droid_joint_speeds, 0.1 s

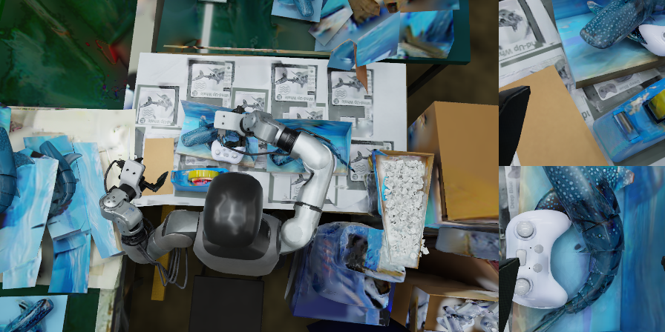R joints -109 -33 78 9 65 47 34, 302 69 171, 9 54 -84, 100 -4 8, 82. L joints 15 39 75 -52 -14 77 -86, 155 274 197, 74 -33 -58, -39 -92 2, 82. Camera 15 -24 1111, 19 2 -98, 11 -99 0

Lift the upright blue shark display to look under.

[-0.23, 0.06, 0.26, 0.02, 0.04, -0.02, -0.06, 0.00, 0.00, 0.00, 0.00, 0.00, 0.00, 0.00, 0.00, 0.00]
